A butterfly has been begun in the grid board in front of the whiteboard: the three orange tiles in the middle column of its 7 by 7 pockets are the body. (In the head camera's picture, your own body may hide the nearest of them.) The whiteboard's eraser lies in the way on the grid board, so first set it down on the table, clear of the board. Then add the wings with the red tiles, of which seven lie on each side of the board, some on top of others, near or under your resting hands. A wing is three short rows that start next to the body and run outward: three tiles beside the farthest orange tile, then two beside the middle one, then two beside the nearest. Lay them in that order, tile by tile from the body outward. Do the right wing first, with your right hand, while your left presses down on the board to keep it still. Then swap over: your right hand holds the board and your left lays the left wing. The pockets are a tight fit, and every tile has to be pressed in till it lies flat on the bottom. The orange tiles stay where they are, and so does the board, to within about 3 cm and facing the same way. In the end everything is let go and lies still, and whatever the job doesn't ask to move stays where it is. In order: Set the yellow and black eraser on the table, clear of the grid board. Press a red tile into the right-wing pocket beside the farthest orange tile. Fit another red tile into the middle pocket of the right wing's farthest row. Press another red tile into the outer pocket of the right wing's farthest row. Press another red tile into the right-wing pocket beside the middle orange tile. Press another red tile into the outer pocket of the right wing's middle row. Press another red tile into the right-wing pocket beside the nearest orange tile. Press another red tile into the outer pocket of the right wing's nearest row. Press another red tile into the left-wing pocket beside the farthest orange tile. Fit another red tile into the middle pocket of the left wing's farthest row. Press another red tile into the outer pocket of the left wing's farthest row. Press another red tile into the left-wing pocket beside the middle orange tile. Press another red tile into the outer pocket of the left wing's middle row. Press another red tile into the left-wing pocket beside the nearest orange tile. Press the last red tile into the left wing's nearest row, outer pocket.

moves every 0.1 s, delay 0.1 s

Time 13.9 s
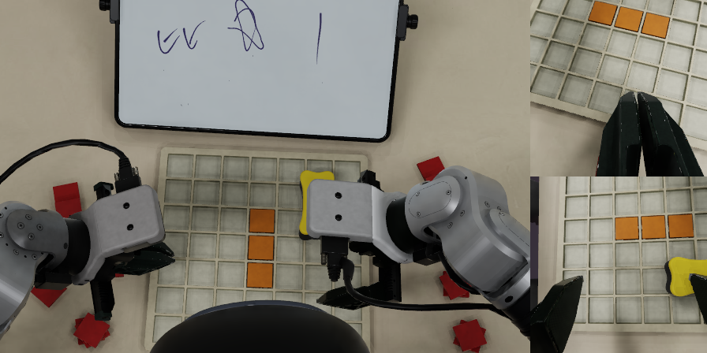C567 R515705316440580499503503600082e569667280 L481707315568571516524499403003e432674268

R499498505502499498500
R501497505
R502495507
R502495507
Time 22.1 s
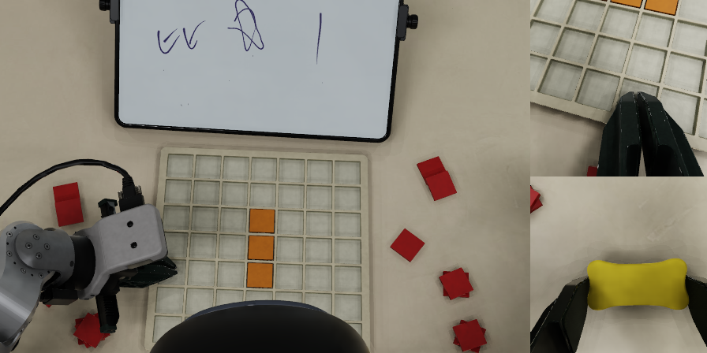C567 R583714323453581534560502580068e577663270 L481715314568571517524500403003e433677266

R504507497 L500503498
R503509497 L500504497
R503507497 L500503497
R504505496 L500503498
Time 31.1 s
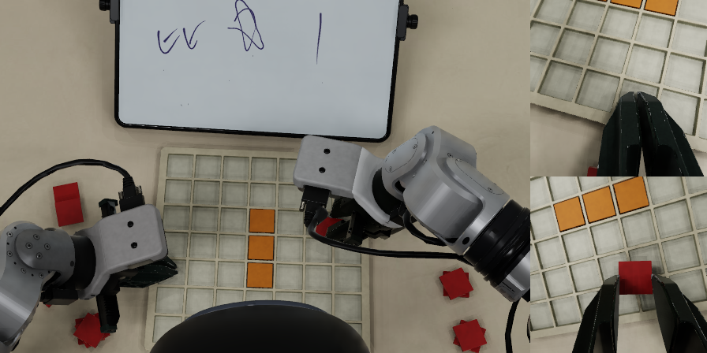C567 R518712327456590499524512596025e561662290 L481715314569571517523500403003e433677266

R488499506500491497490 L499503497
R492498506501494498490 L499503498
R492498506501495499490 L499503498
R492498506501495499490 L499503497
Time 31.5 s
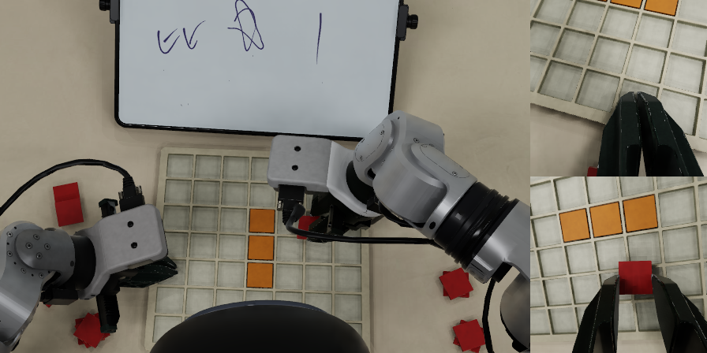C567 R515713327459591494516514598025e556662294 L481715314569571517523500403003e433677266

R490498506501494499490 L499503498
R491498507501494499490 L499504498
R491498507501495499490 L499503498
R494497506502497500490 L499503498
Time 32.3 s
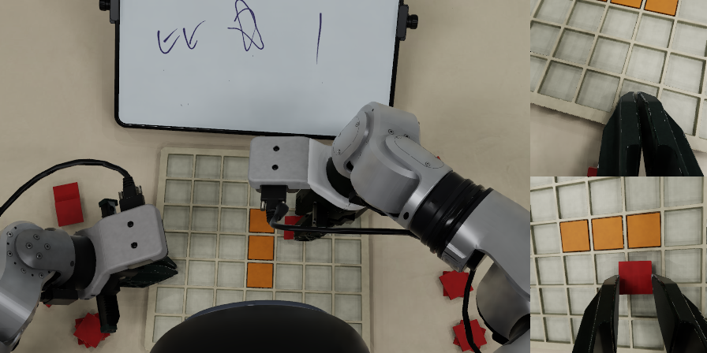C567 R511714327461592490510515598025e552661296 L481715314569571517523500403003e433677266

R498495505 L499503498
R498496504 L499503497
R498498503 L499503497
R498498501 L499503498
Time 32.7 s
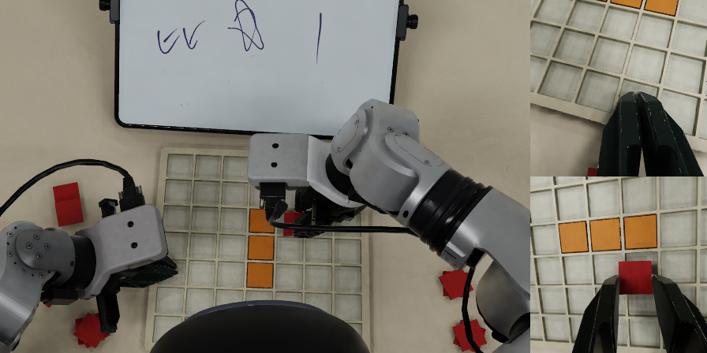C567 R511713328461592491509514599025e552661296 L481715314569571517523500403003e433677266

R499499501 L499503497
L499503498
L500503498
R500503500 L500503498
R499506500 L499503498
R499507500 L500503498
R500506499 L499503498
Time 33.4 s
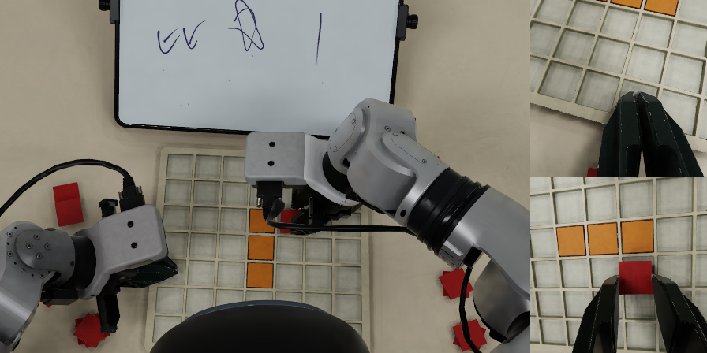C567 R510714329461592492509513599025e551661296 L481715314569571517523501403003e433677266

R501504499 L499503498
R501503499 L499503498
R501503498 L499503498
R501503498 L499503498
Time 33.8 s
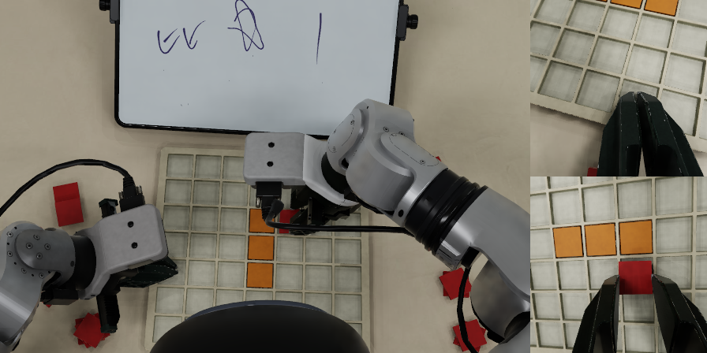C567 R510715329461592492509513599025e551662296 L481715314569571517523501403003e433677266

R501502499 L499503498
L499503498
L499503498
R500501500 L499503498
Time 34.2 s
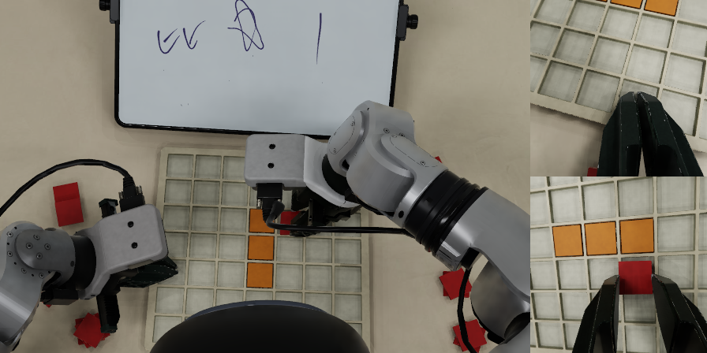C567 R510715329461592492509513599025e551662296 L481715314569571517523501403003e433677266

R499501500 L499503498
R499501502 L499503498
R499500503 L499503498
R499500504 L499503498
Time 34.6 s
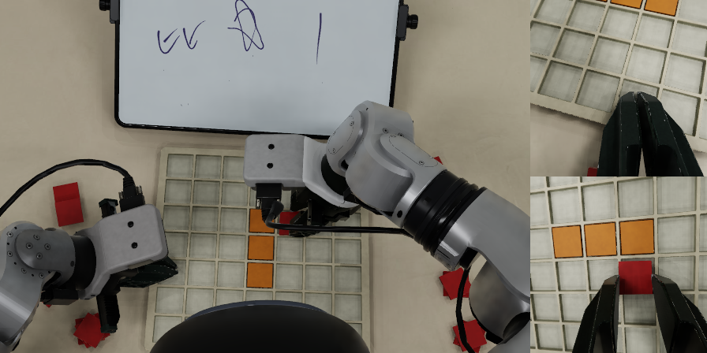C567 R510715329461592491509513599025e550662296 L481715314569571517523501403003e433677266

R499500503 L499503498
R498500503 L499503498
R498500502 L499503498
R498500502 L499503498
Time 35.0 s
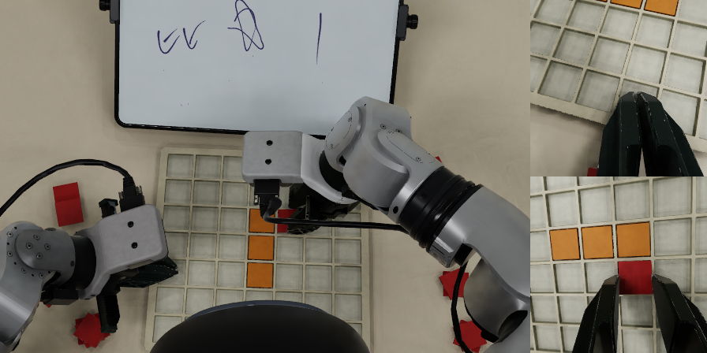C567 R510715330461592490509514599025e550662296 L481715315569571517523501403003e433677266

R499500502 L499503498
R499500502 L499503498
R499500501 L499503498
R499500502 L499503498
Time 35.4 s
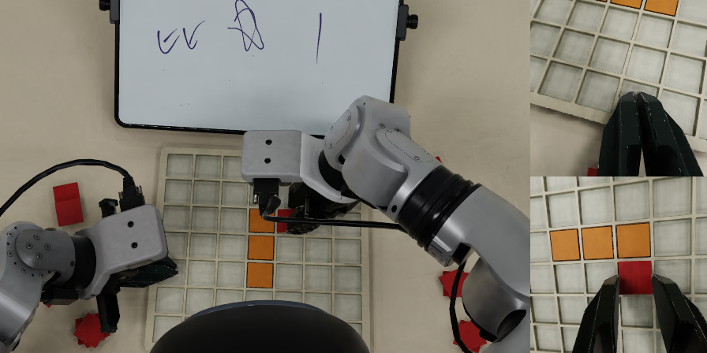C567 R510715330461592490509514599025e549662297 L481715315569571517523501403003e433677266

R499500502 L499503498
L499503498
L499503497
R499500501501500500514 L499503498
R499500501501500500510 L500503498
R499500501501500500505 L499503498
L499503498
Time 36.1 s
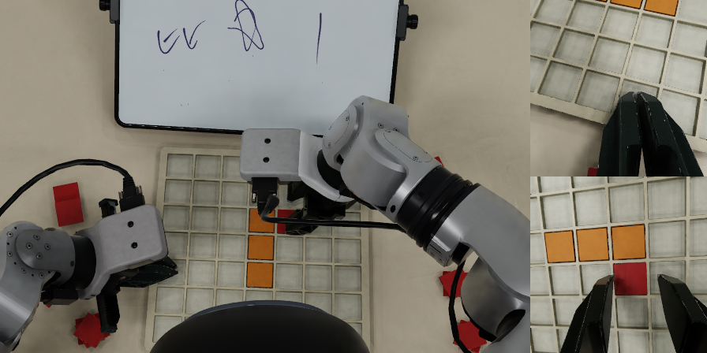C567 R509715330461592492509512599034e549662297 L481715315569571517523501403003e433677266

L500503498
L499503498
R500495499 L499503498
R500491499 L499503498
R500491500 L499503498
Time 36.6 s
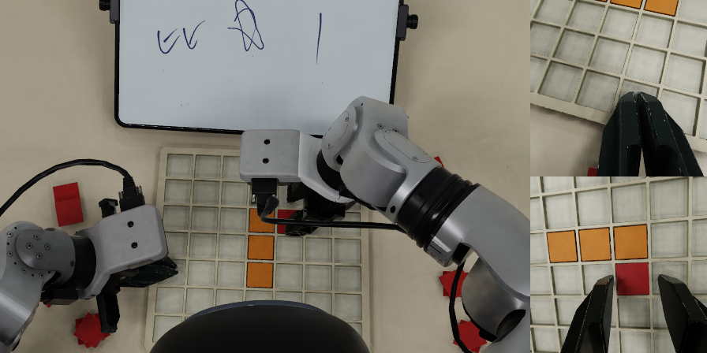C567 R510715330462592492509513599034e549662297 L481715315569571517523501403003e433677266

R499494501 L499503498
R499496502 L499503498
R499497502 L499503498
R499497502 L499503498
R499497502 L499503498
R500497502 L499503498
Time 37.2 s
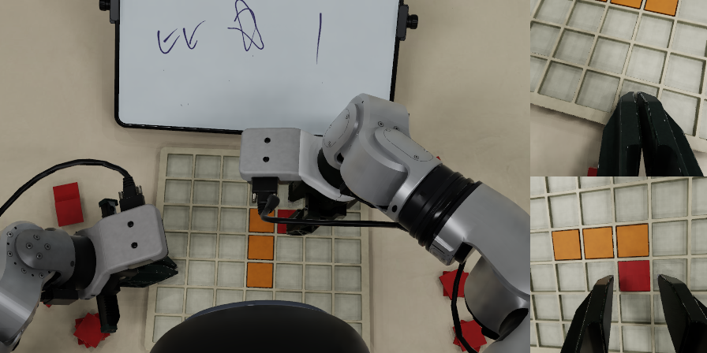C567 R509713330462592492509512599034e550661297 L481715315569571517523501403003e433677266

R500498501 L499503497
L499503498
L500503498
L499503498
R498504499500500500476 L499503498
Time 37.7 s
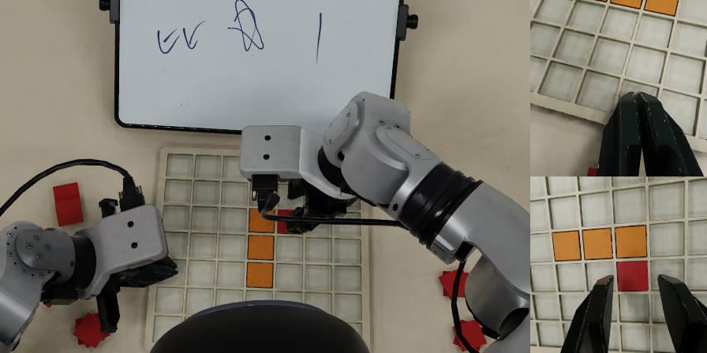C567 R509713330461592492509512599028e550661297 L481715315569571517523501403003e433677266

R496508498500500500476 L499503498
R497510498500500500488 L499503498
R499510498 L499503498
R500508499 L499503497
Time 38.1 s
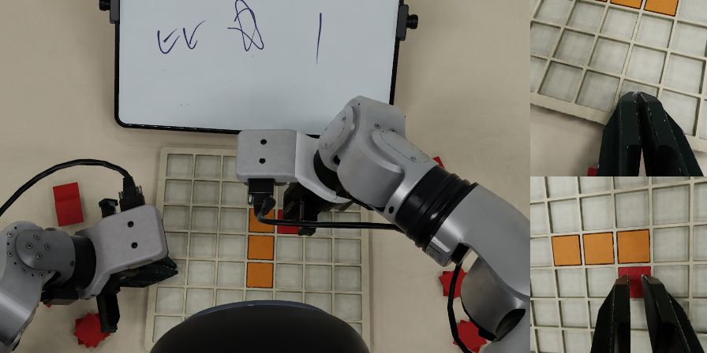C567 R508715330461592492509513599010e549662297 L481715315569571517523501403003e433677266

R500506499 L499503498
R500505498 L499503498
R501505498 L499503498
R501499498 L499503498
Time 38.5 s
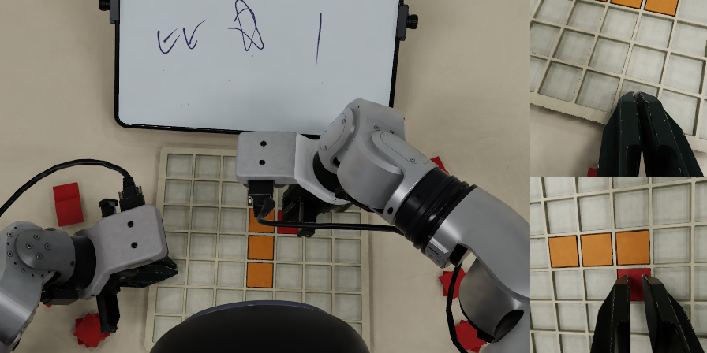C567 R509715330461592492509512599010e551662296 L481715315569571517523501403003e433677266

R501493498 L499503498
R508490492500498500500 L499503498
R515488487501496502500 L499503498
R522491480501494504509 L499503498
R525495474501492505509 L499503498
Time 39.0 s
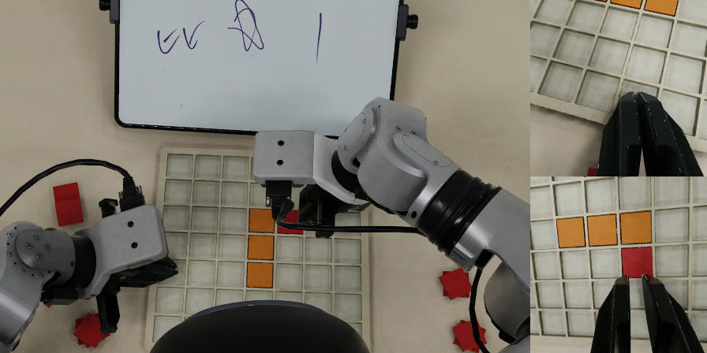C567 R515712327460591493507511599013e557660293 L481715315569571517523501403003e433677266

R524496474502491506505 L499503498
R524497474503490506511 L499503498
R524497474503490507511 L499503498
R524497475503490507506 L499503498
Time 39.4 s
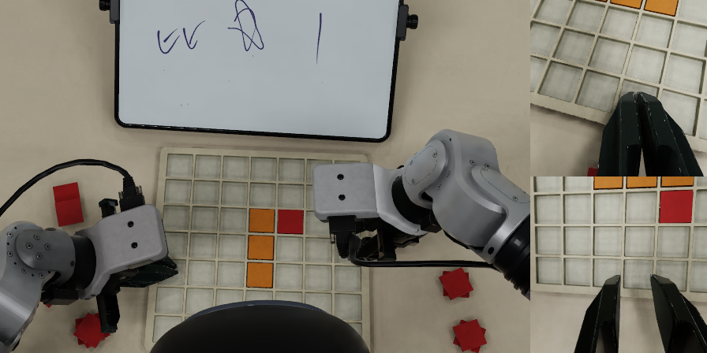C567 R527711319456589491498509600028e569658284 L481715315569571517523501403003e433677266

R524498476503490507511 L499503498
R525499476503490507510 L499503498
R526499476502491507505 L499503497
R526499477502491507509 L499503498
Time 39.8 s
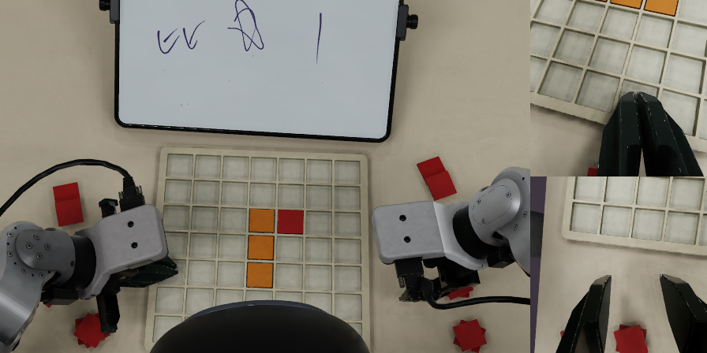C567 R539711310451586488486506599040e577655273 L481715315569571517523501403003e433677266

R524501480502493506509 L499503498
R521502482502494506500 L499503498
R518501486501495505500 L499503498
R513501490501497503500 L499503498
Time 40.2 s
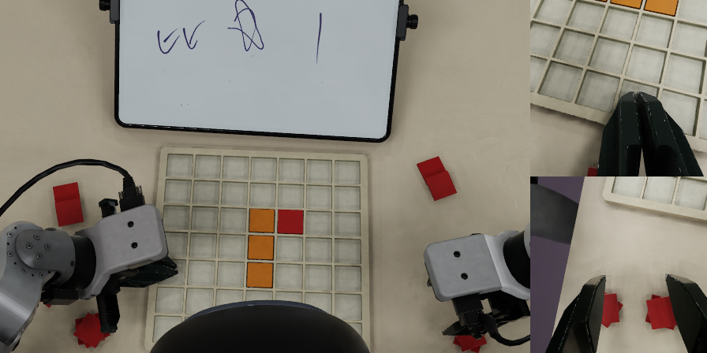C567 R546712305447583486479503598046e579652268 L481715315569571517523501403003e433677266

R512503491500498502500 L499503498
R511505490 L499503498
R510505491499499502500 L499503498
R509505492 L499503498
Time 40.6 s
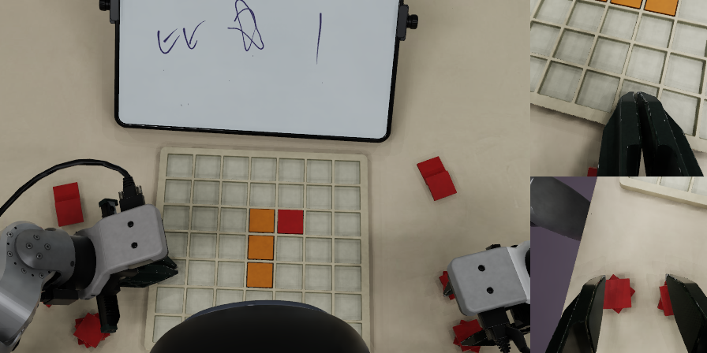C567 R549712303446582485475501597046e580652267 L481715315569571517523501403003e433677266

R509505492 L499503498
R508505491499500501500 L499503497
R508505491499499501500 L499503498
R508504493 L500503498
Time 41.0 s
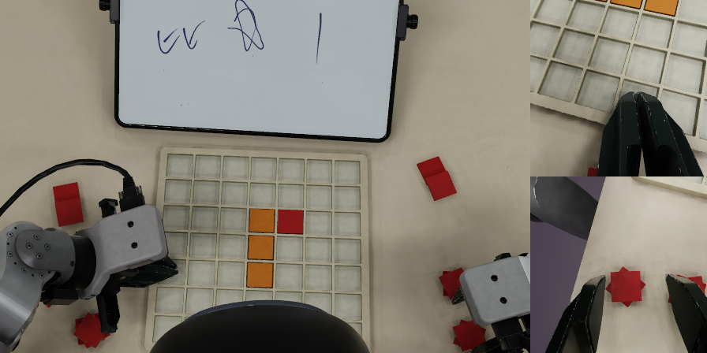C567 R551713301444582484473500596046e580652266 L481715315569571517523501403003e433677266

R506504494 L499503498
R504504494 L499503498
R503503495 L499503498
R503503495 L499503498
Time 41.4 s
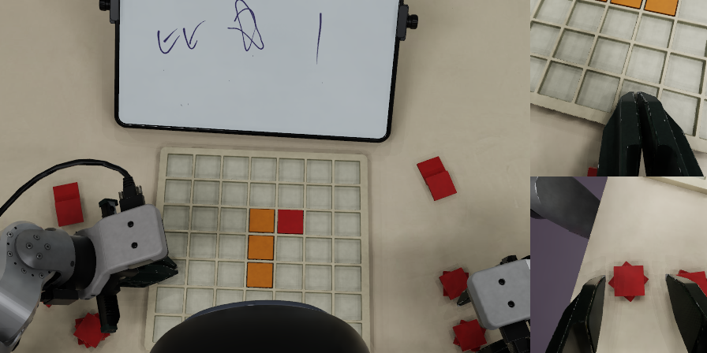C567 R552713301444582484473500596046e580652266 L481715315569571517523501403003e433677266

R502503495 L499503498
R502503495 L499503498
R502502497 L499503498
R502501498 L499503498
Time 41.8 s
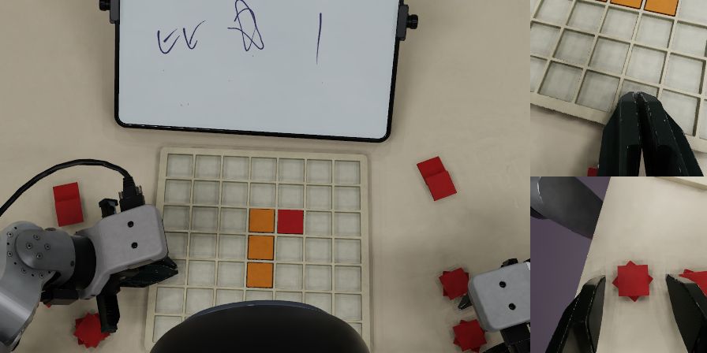C567 R552714300444581484473501596046e580652266 L481715315569571517523501403003e433677266

L499503498
L499503498
L499503498
L499503498
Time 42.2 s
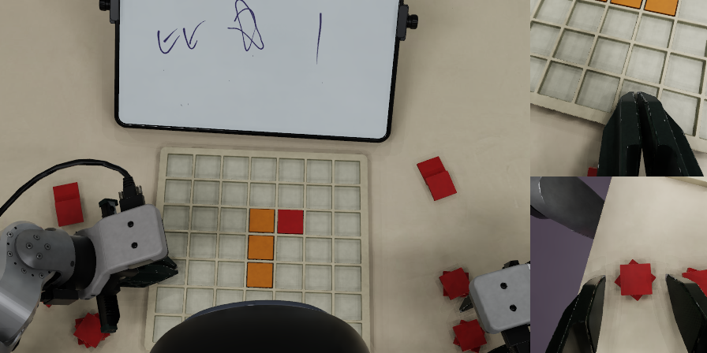C567 R553714300444581483474502596045e580653266 L481715315569571517523501403003e433677266

R501504501500499501493 L499503498
R502507502500497501493 L499503498
R502506502500497500493 L499503498
R502504501 L499503498
R501502500500498499495 L499503498
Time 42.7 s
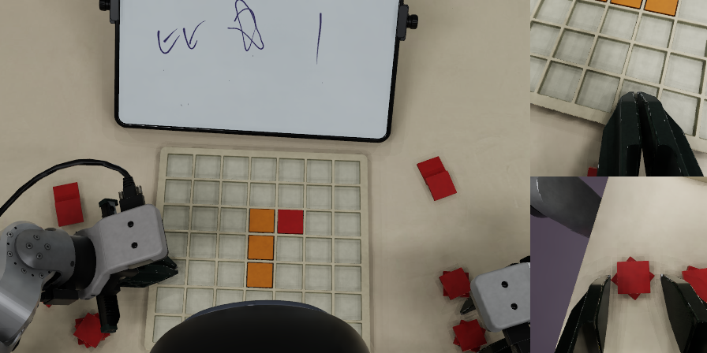C567 R553716300444581483472502596037e580655267 L481715315569571517523501403003e433677266

L499503498
L499503498
L499503498
L499503498
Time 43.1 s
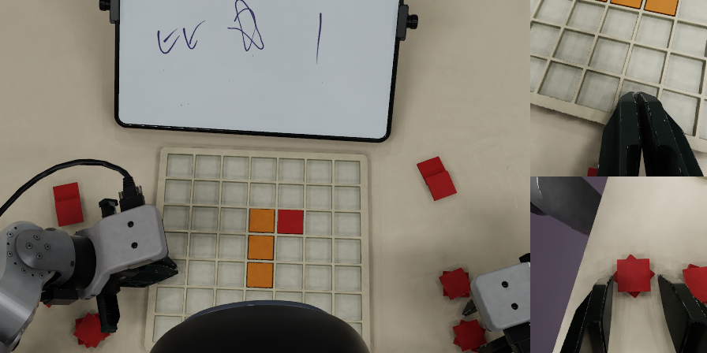C567 R553716301444581482471501596034e580655267 L481715315569571517523501403003e433677266

L499503498
R500500499500500500479 L499503498
R500500500500500500479 L499503498
R500500500500500500489 L499503498
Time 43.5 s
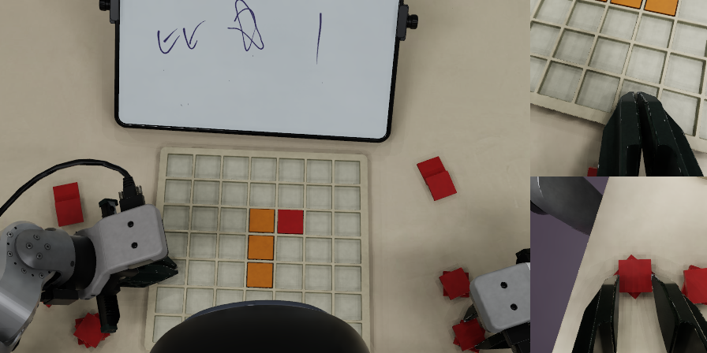C567 R553716300445581482471502596024e580655267 L481715315569571517523501403003e433677266

R500500500500500500490 L499503498
R499500500500500500490 L499503498
R500497500 L499503498
R500493500 L499503498
R492489506499503499490 L499503498
R484485513499505498490 L499503498
R475488520499508496490 L499503498
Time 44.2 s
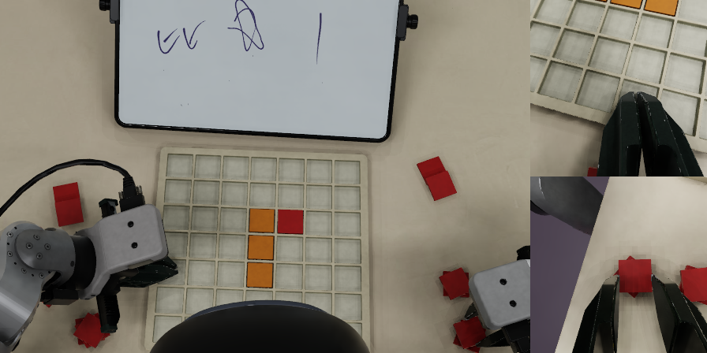C567 R550712303446583483474503596024e579654268 L481715315569571517523501403003e433677266

R471492524498510495490 L499503497
R471496523498510495490 L499503498
R473499523498510494490 L499503498
R473501523497510493490 L499503498
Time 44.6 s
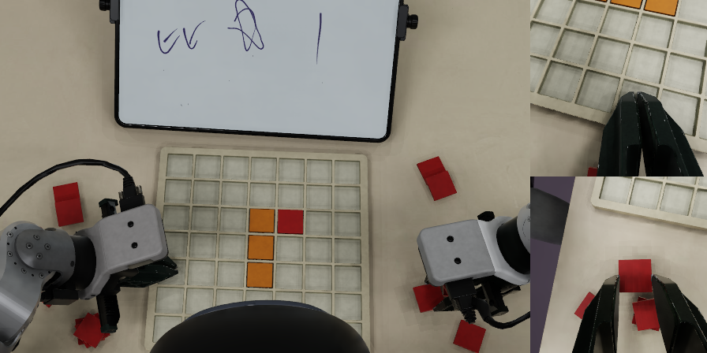C567 R539711311449585487485506599024e576655274 L481715315569571517523501403003e433677266

R474501522497509493490 L499503498
R475503522497510493490 L499503498
R475503524497510493490 L499503498
R476503523497510493490 L499503498
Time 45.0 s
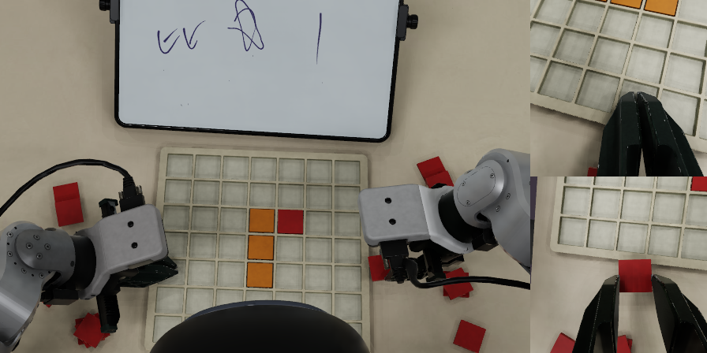C567 R529711318453588488493510599024e571659282 L481715315569571517523501403003e433677266

R482504521498509493490 L499503498
R486504518498508494490 L499503498
R488503516499506495490 L499503498
R490501514500505496490 L499503498
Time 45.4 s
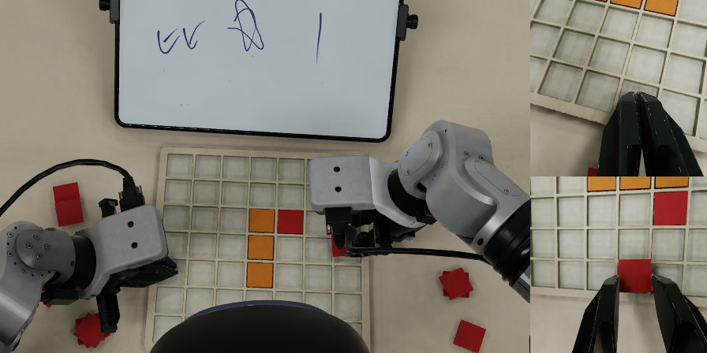C567 R522713324458590489503513599024e563661289 L481715315569571517523501403003e433677266

R492500511500504497490 L499503498
R493499510501503498490 L499503498
R493499510501502498490 L499503498
R493498509501502499490 L499503498
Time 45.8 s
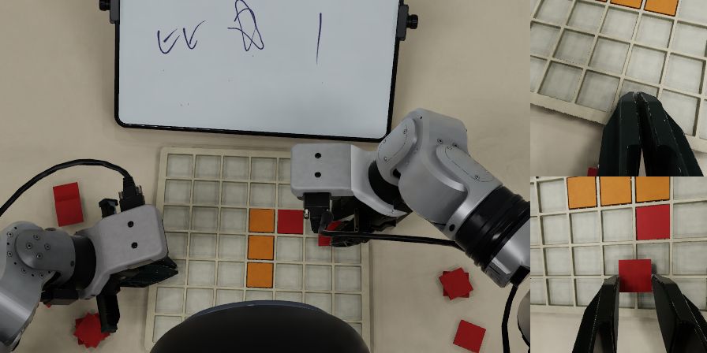C567 R519714326460591490508515599025e559662292 L481715315569571517523501403003e433677266

R494500508 L499503498
R495503507 L499503498
R496502506 L499503498
R497499505 L499503498
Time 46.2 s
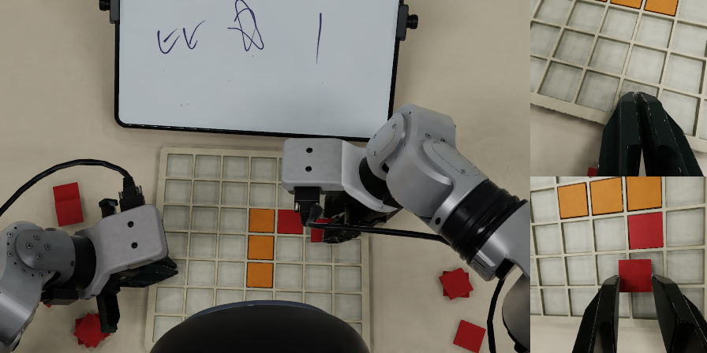C567 R518715327460591489509516598025e557662293 L481715315569571517523501403003e433677266

R498499504 L499503498
R498499503 L499503498
R498499503 L499503498
R498499503 L499503498
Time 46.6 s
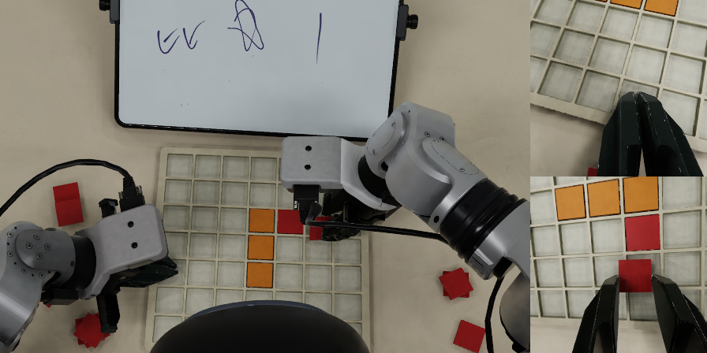C567 R518715328460591490509515598025e557662293 L481715315569571517523501403003e433677266

R498499502 L499503498
R499499501 L499503498
L499503498
L499503498
L499503498
L499503498
R500499502 L499503498
R500500503 L499503498
R500500504 L499503498
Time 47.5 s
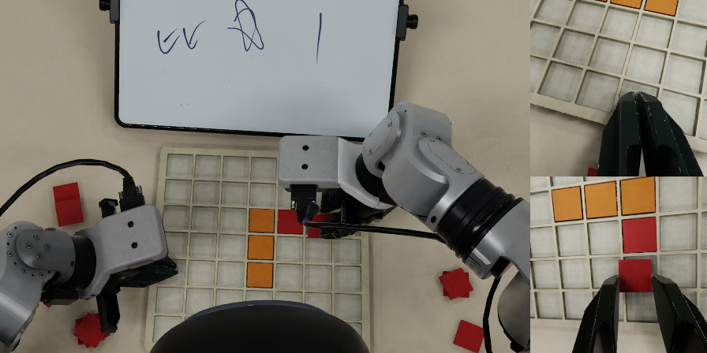C567 R518715329461591491509513599025e556662294 L481715315569571517523501403003e433677266

R500500504 L499503498
R499500504 L499503498
R499500503 L499503498
R499500503 L499503498
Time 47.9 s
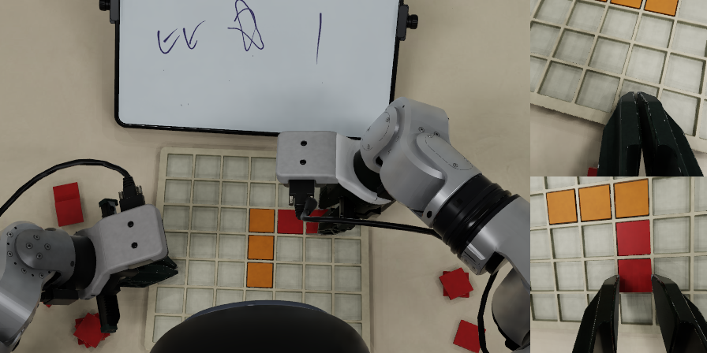C567 R517715329460591490509514599025e555662294 L481715315569571517523501403003e433677266

R499500502 L499503498
R499500502 L499503498
R499500502 L499503498
R499500502 L499503498
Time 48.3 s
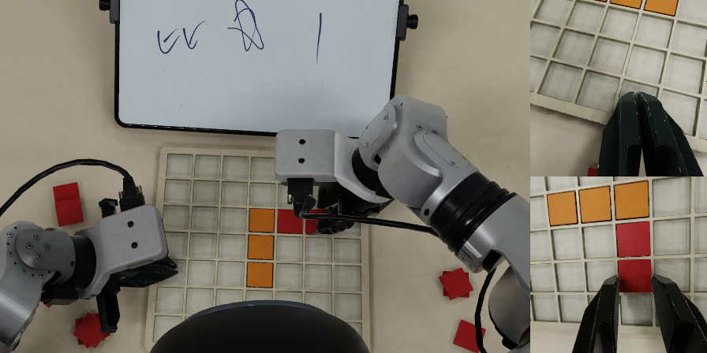C567 R517715330461591490509514599025e555662294 L481715315569571517524501403003e433677266

L499503497
L499503497
L499503497
L500503497
L500503497
R500500501501500500514 L500503497
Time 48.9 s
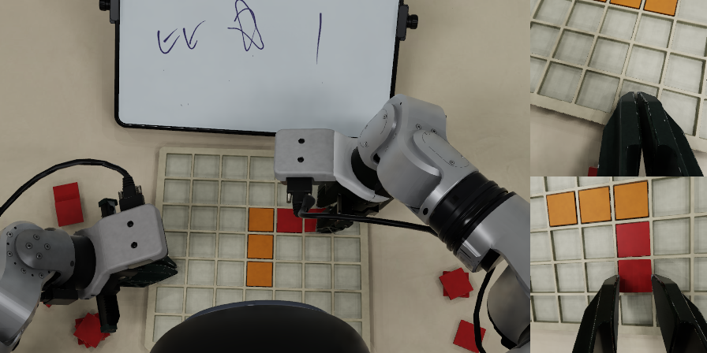C567 R517715330461591490509514599024e554662294 L481715315568571517524501403003e433677265

R500500501501500500510 L500503497
R500499499500500500505 L500503497
R500499497 L500503497
R500499498 L500503497
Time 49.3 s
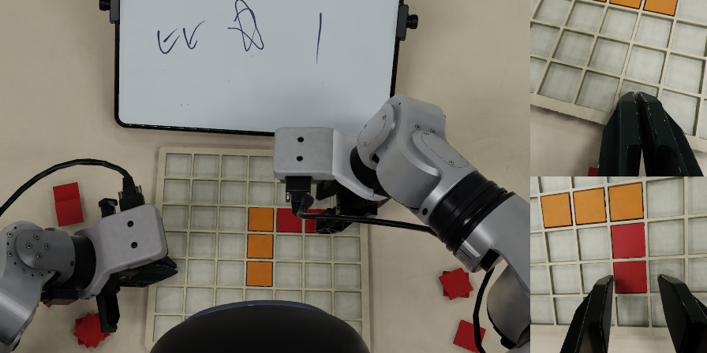C567 R517715330461592492509512599034e554662294 L481715315568571517524501403003e433677265

L500503497
R501495500 L500503497
R501491500 L500503497
R500492500 L500503497
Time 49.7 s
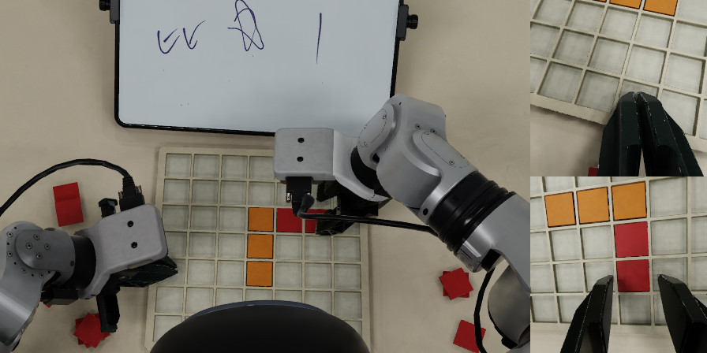C567 R517713330461592492509513599034e555662294 L481715315568571517524501403003e433677266

R499495500 L500503497
R499498500 L500503497
R499498500 L500503497
L500503497
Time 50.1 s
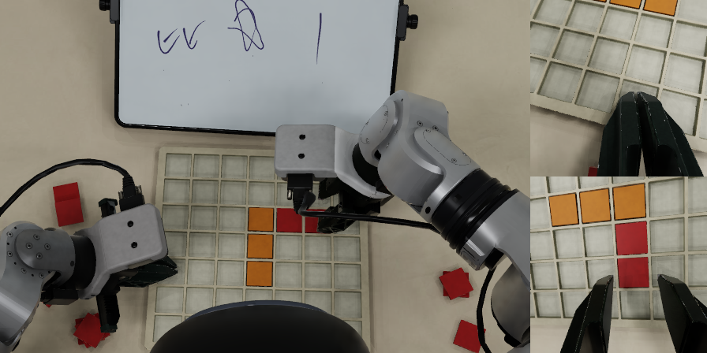C567 R517713330461592492509513599034e555661295 L481715315568571517524501403003e433677266

L500503497
L500503497
L500503497
R497505499500500500475 L500503497
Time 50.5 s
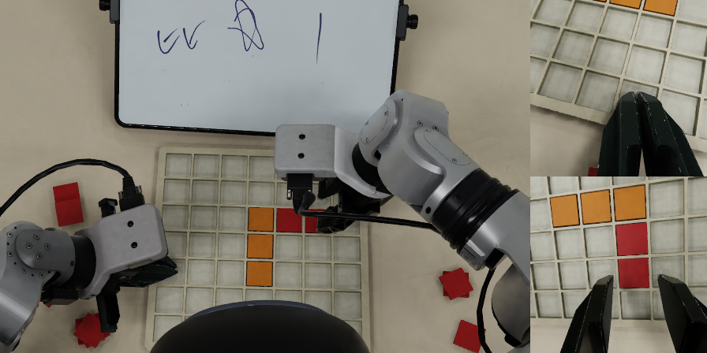C567 R517713330461592492509513599028e555661295 L481715315568571517524501403003e433677266

R494510498500500500475 L500503497
R495511499500500500488 L500503497
R499511499 L500503497
R502509499 L500503497
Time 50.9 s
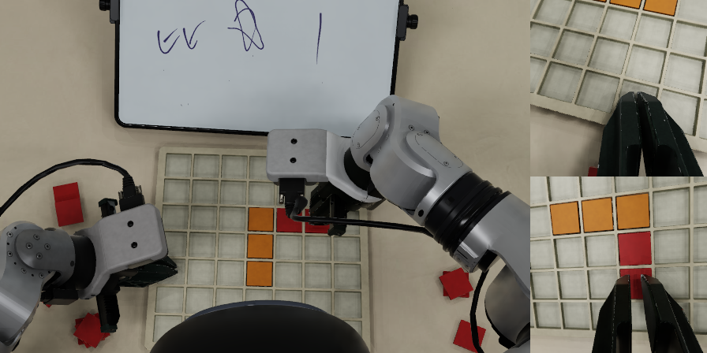C567 R515715330460591492509513599009e554662295 L481715315568571517524501403003e433677265

R501508498 L500503497
R501506499 L500503497
R501505499 L500503497
R502499499 L500503497
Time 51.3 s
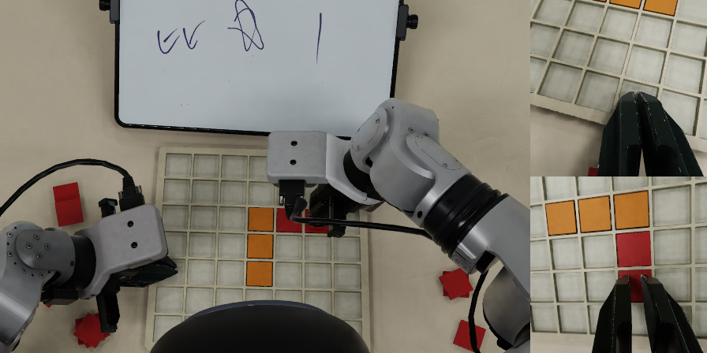C567 R515715330460591492509513599009e554662294 L481715315568571517524501403003e433677265

R501493498 L500503497
R508490493500502500500 L500503497
R514489487501503501500 L500503497
R521492480502505504510 L500503497
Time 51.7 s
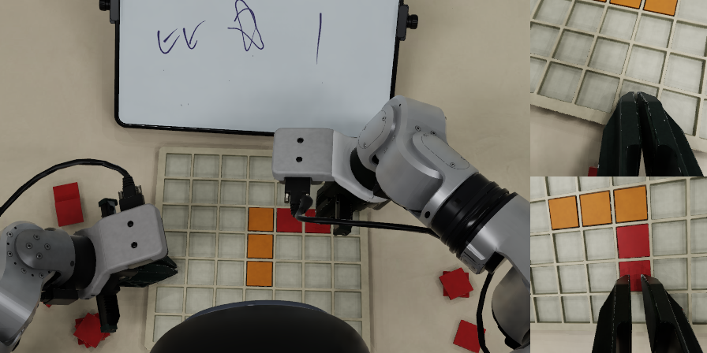C567 R520712328460591494513512598011e560661291 L481715315568571517524501403003e433677265

R523495475503506505510 L500503497
R520496477503506505506 L500503497
R519495478504506506511 L500503497
R522496477505507506510 L500503497
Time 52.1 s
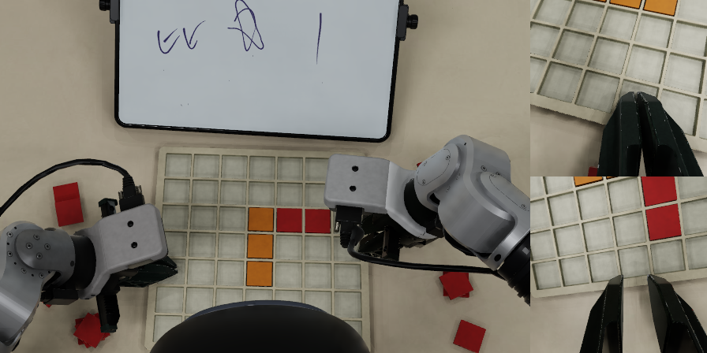C567 R529712320456590499520511597023e570661282 L481715315568571517524501403003e433677265

R521497479505506505505 L500503497
R519496480506505506511 L500503497
R522497479506506506511 L500503497
R521497481505506505506 L500503497
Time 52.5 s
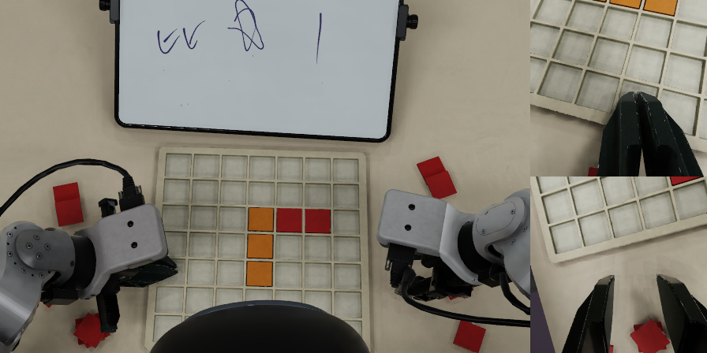C567 R542712310452588508530508595038e579656268 L481715315568571517524501403003e433677265

R517496485506505506509 L500503497
R517498486506505506508 L500503497
R517499487506505505500 L500503497
R513497493506504504500 L500503497
